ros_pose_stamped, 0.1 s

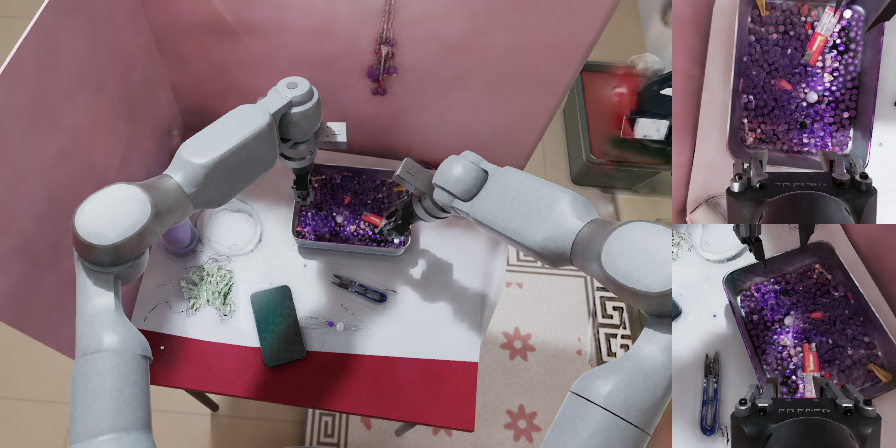R 570 -79 69, 16 35 -92, 91 -41 0, 40. L 627 85 77, 4 -6 -100, -99 -9 -4, 62. Camera 60 2 1151, 42 1 -91, 8 -100 2
right_pose: {position: {x: 0.5697, y: -0.0791, z: 0.0691}, orientation: {x: -0.823, y: -0.533, z: -0.164, w: 0.107}}
right_gripper: {position: 0.0395}
left_pose: {position: {x: 0.6271, y: 0.0851, z: 0.0768}, orientation: {x: 0.738, y: -0.673, z: 0.036, w: 0.007}}
left_gripper: {position: 0.0617}

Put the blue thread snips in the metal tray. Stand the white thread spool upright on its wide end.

right_pose: {position: {x: 0.5410, y: -0.0689, z: 0.0737}, orientation: {x: -0.821, y: -0.546, z: -0.139, w: 0.094}}
right_gripper: {position: 0.0396}
left_pose: {position: {x: 0.6384, y: 0.1048, z: 0.0853}, orientation: {x: 0.760, y: -0.649, z: 0.034, w: -0.027}}
left_gripper: {position: 0.0620}
